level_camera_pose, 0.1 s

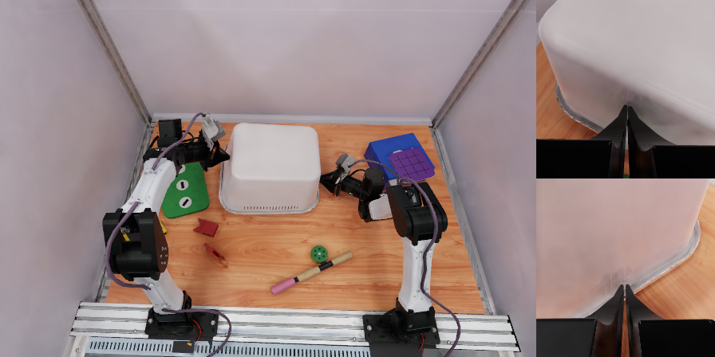R 171 942 555, -83 11 55, 55 4 83, 0. L -138 780 542, 81 41 42, 46 1 -89, 0. Camera 970, -1 86 51, 100 1 0
R543735389417511555555504583000 L465695385581541542546501411000

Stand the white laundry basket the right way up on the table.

R531734381408513538540520590000 L468685381585538537539502408000
